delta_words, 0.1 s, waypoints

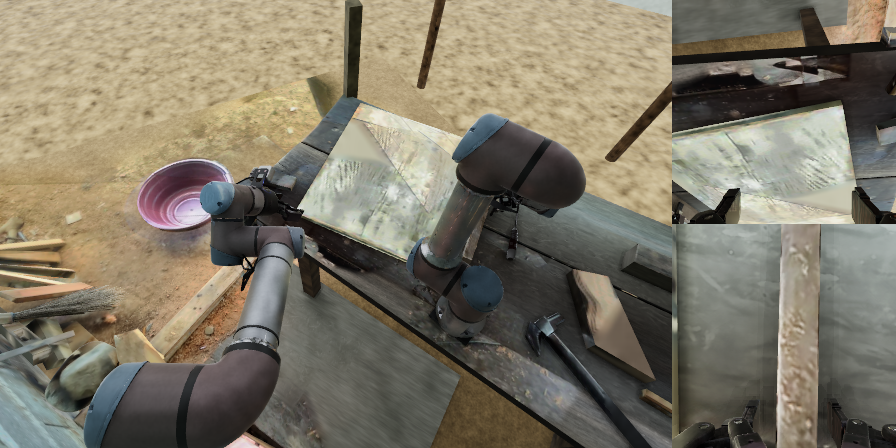R 554 1074 789, -1 100 -1, 89 0 -45, 58. L -136 858 650, 45 74 50, -74 0 67, 87. Camera 1102, 0 83 56, 100 0 0

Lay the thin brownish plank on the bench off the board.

R up 80 tipaway 0 open 16 L left 1 tipaway 0 open 1
